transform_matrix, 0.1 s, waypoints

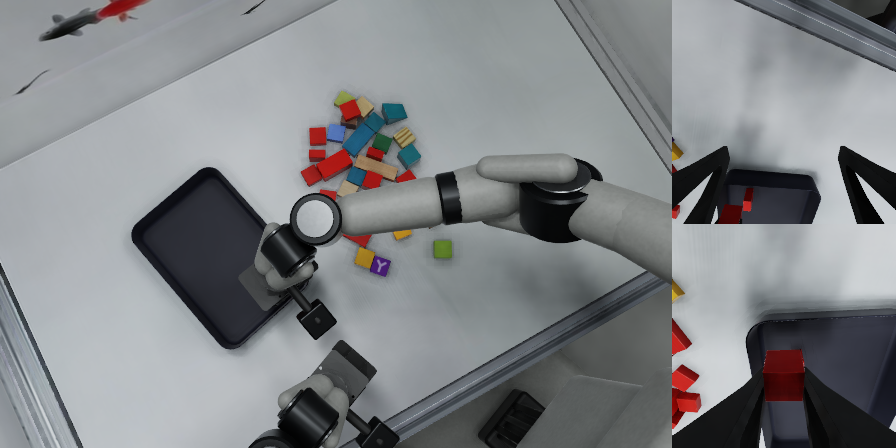R 468 112 88, 0 0 -100, 15 99 0, 28. L 301 190 126, -3 2 -100, -2 100 2, 89. Camera 345 118 1041, 12 -13 -98, -75 -66 0
right matrix: -0.988 0.155 0.004 0.468 0.155 0.988 0.002 0.112 -0.004 0.003 -1.000 0.088; gripper: 0.028
left matrix: -0.999 -0.018 -0.028 0.301 -0.019 1.000 0.017 0.190 0.027 0.017 -0.999 0.126; gripper: 0.089

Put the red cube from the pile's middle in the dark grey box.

right matrix: -0.991 0.130 0.001 0.469 0.130 0.991 0.006 0.117 0.000 0.006 -1.000 0.072; gripper: 0.023
left matrix: -1.000 -0.017 -0.026 0.301 -0.018 1.000 0.016 0.190 0.026 0.016 -1.000 0.127
